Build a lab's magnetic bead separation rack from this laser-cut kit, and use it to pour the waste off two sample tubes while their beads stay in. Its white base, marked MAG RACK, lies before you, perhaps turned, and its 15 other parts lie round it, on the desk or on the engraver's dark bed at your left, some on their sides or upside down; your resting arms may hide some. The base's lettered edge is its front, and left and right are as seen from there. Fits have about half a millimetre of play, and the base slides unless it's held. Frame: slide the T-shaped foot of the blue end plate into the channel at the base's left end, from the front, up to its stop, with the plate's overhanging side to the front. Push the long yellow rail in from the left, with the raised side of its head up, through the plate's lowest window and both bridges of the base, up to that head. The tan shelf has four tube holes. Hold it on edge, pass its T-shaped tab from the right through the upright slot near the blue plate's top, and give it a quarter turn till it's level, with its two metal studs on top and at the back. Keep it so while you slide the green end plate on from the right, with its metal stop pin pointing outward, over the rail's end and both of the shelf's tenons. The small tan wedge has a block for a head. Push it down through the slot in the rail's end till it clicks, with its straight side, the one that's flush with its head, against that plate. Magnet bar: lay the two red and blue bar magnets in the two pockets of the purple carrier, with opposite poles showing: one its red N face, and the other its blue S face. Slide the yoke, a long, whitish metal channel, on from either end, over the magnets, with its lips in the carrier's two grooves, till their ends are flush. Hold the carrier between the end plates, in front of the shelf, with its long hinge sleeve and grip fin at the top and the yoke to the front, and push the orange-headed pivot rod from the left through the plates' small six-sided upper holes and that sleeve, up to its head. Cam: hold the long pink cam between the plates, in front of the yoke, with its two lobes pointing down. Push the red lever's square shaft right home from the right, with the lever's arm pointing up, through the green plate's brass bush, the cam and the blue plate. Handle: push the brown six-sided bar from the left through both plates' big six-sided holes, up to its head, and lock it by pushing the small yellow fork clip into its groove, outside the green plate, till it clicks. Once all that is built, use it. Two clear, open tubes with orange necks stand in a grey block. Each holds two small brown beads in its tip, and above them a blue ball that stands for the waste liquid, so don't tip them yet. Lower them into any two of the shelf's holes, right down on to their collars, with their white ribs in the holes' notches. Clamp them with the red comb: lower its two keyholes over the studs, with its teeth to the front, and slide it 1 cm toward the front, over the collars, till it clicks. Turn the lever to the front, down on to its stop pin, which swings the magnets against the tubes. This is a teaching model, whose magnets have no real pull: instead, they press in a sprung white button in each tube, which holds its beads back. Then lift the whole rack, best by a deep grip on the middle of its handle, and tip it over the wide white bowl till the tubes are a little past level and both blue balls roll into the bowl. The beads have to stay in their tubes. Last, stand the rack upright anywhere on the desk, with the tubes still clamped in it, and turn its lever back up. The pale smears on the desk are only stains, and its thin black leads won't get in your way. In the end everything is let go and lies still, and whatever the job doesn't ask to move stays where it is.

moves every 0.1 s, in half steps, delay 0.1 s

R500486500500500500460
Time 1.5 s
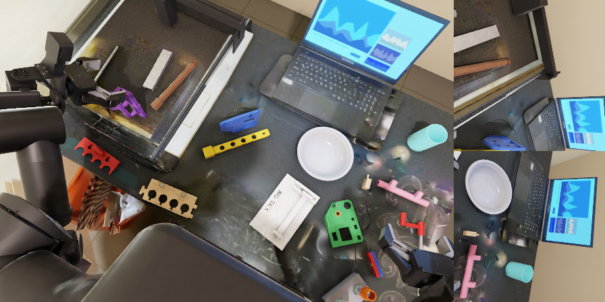C574 R599656255517557580598501478107e538651158 L433660346562560550564498423107e410653241

R500472500500500500460
R501476502502500499460
R503488501501500497473
R502498499500500500485
R500498500500500500493
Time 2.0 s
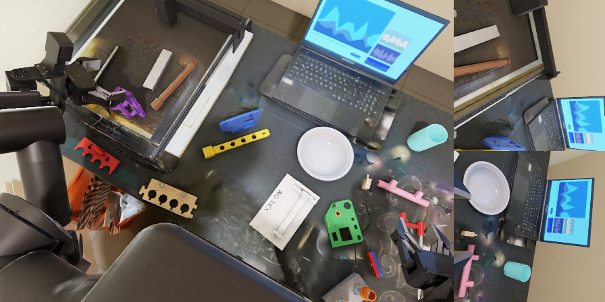C574 R599653255517557580598501478056e541651159 L433660346562560550564498423107e410653241

hold
hold
hold
R499500503e502500499
R498504508498498496500e503498496
R495510516499496494500e503498494
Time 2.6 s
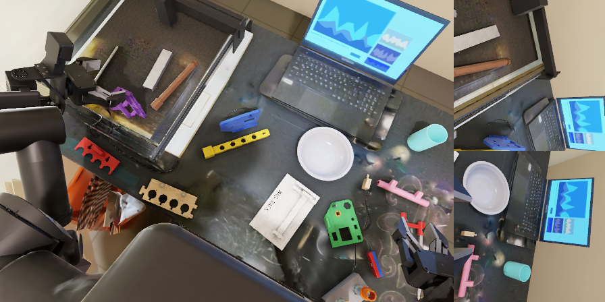C574 R599653255517557580598501478052e541651159 L433660346562560550564498423107e410653241

R490518524498496492500e502496490
R483526527498494492500e501494486
R474528536500492491500e504492482
R469532539500494491500e505490479
R461536541502494490500e504490478
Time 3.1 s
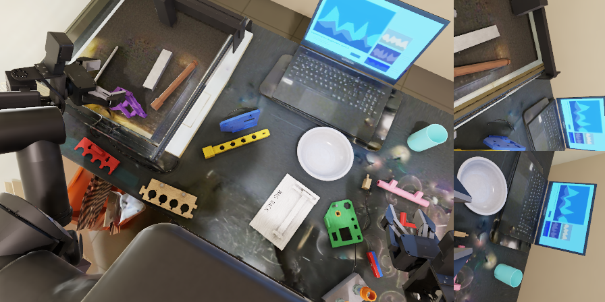C574 R596656263520555581598492482052e542650156 L433660346562560550564498423107e410653241

R452538541502494492500e505488475
R443544537504496495500e507486474
R436544534505496497500e506486472
R430548526504500500500e506484472
R427548521505504502500e506484472
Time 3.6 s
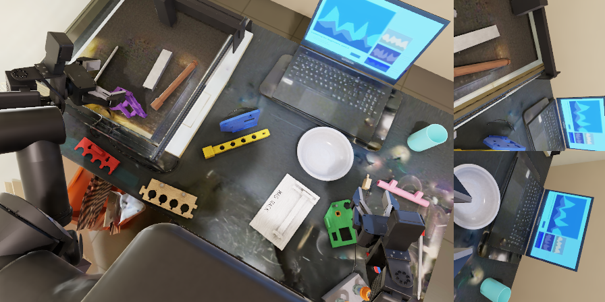C574 R584664274522549585598486483052e544647150 L433660346562560550564498423107e410653241

R423552509504506507500e506482472
R423556496503508510500e506480469
R427560482501512511500e506480469
R429566468497516515500e505480470
R434566456493518517500e506480472
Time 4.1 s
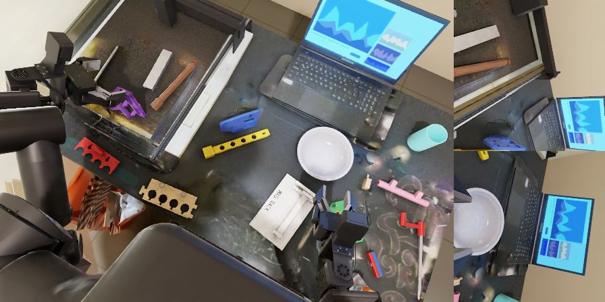C574 R568674275527545585596492474052e545643144 L433660346562560550564498423107e410653241

R437568445491520516500e507478474
R443570435488522516500e507478474
R447568426483522516500e506480477
R453564421482522514500e506480477
R458558421482520512500e505482479
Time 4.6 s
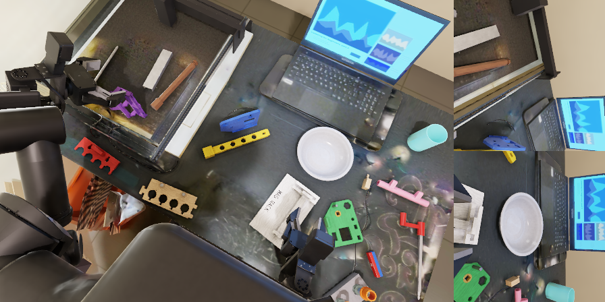C574 R554691259538557573588502452052e547638137 L433660346562560550564498423107e410653241

R460554421481518510500e504484482
R469544428484516508500e504486486
R474538439486512508500e503488489
R482528453487508505500e502492492
R489516470492506502500e500496496
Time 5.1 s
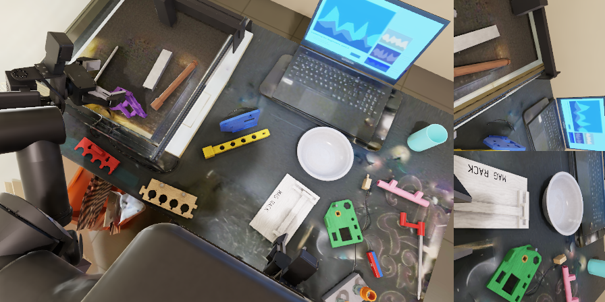C574 R546702242544569558579501439052e548634133 L433660346562560550564498423107e410653241

R495508487e499498498
R497506495
R500504496
R498502496
R499502498
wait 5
R480514501
R460526505
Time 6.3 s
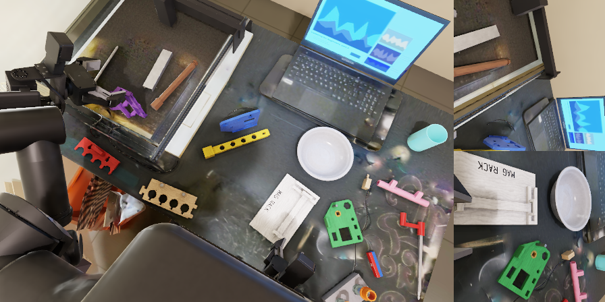C574 R545703240544571555578500437052e548634133 L433660346562560550564498423107e410653241

R467520506
R474516507
R473516510
R468516508
R479510507
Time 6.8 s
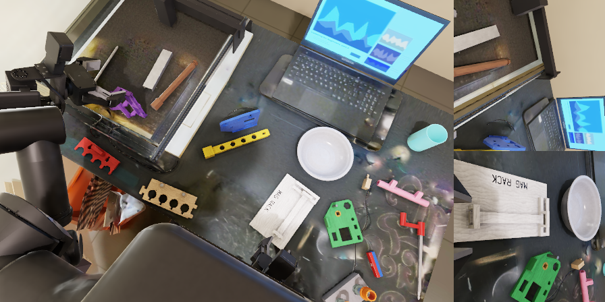C574 R537709241544571555578500437052e542637136 L433660346562560550564498423107e410653241

R495510507
R506510511
R508510511
R507508510
R506506508
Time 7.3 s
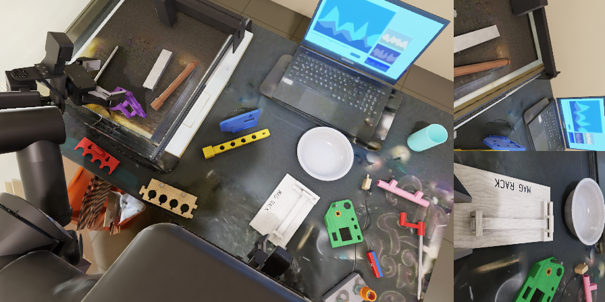C574 R536711243544571555578500438052e540639138 L433660346562560550564498423107e410653241

R506506508
R506506508
R506506508
R504504507
R502500504
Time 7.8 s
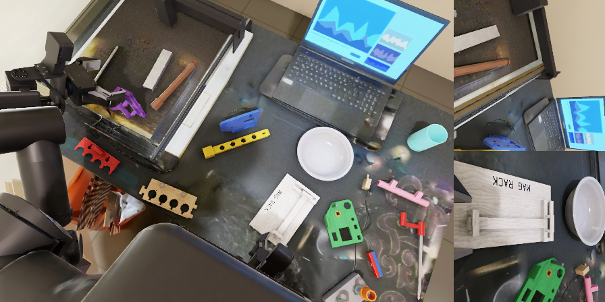C574 R537713244544571555578500438052e540640139 L433660346562560550564498423107e410653241

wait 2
R503502505
R504506507
R505508509
R504506507
R504506507
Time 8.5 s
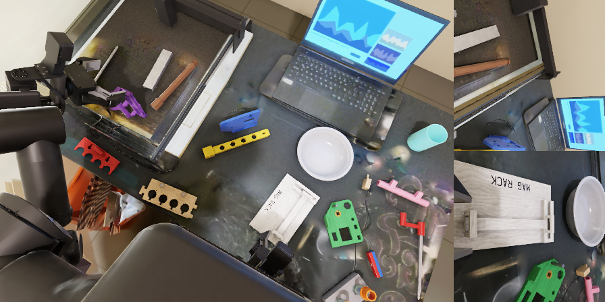C574 R537714245544571555578500438052e540641140 L433660346562560550564498423107e410653241

R506506508
R506506508
R506506508
R504508507
R506508508
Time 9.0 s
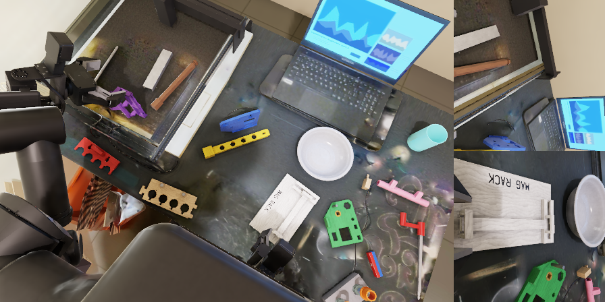C574 R538716247544571555578500438052e540642141 L433660346562560550564498423107e410653241

R506508508
R506506508
R506506508
R506506508
R506506508
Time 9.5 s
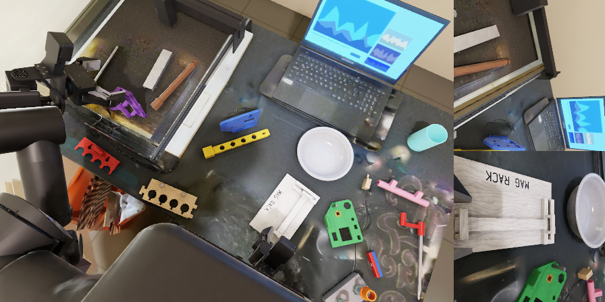C574 R539718248544571555578500438052e540643143 L433660346562560550564498423107e410653241

R503504505501500502460
R502502504501500502460
R501500502500500500461
R501500502500500500466
R503500501500500500466
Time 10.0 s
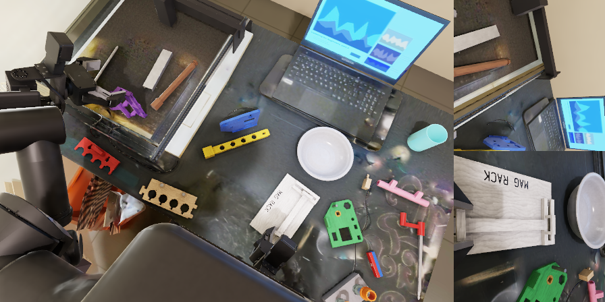C574 R540718249544571555578500438035e540643143 L433660346562560550564498423107e410653241

R502500499500500500466
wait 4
R507500501500484500490
R513498500500468500490
R521498498499462498490
R524498499499462498490
R524498503501462497490
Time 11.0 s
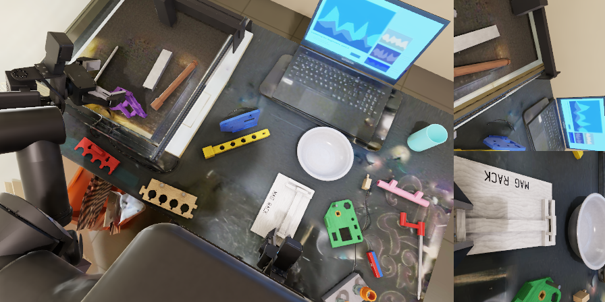C574 R542719249530572563590501456035e552640141 L433660346562560550564498423107e410653241

R523498506501462497490
R523498508501464497490
R524498510501464497490
R524498512502462499490
R525498514501462497490
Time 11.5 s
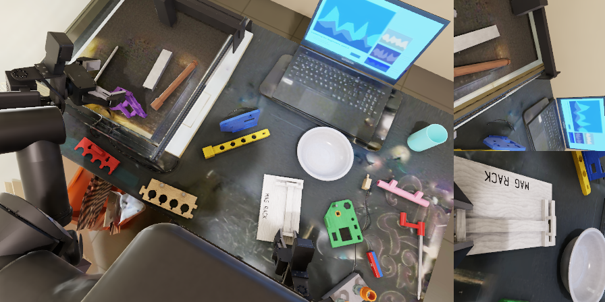C574 R546719250509571570599501486035e567634142 L433660346562560550564498423107e410653241

R526498518501464497490
R522498520501464497490
R523498522501464497490
R522498525502464499490
R523498526502462499490
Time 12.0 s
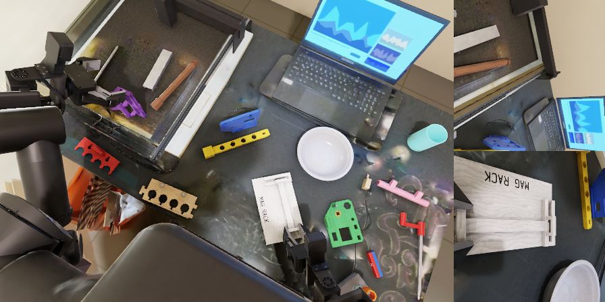C574 R550719253482571568597502524035e580628149 L433660346562560550564498423107e410653241

R521500527501462497490
R521498532501464497490
R520498533502464499490
R518498534504464498490
R517498536504464498490
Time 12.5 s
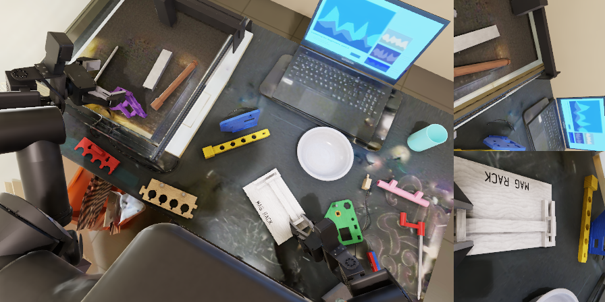C574 R554719258461571559585502553035e586628157 L433660346562560550564498423107e410653241

R513498538502464499490
R514500540501466497490
R509498538502468499490
R507498535502472499490
R507500530502478499490
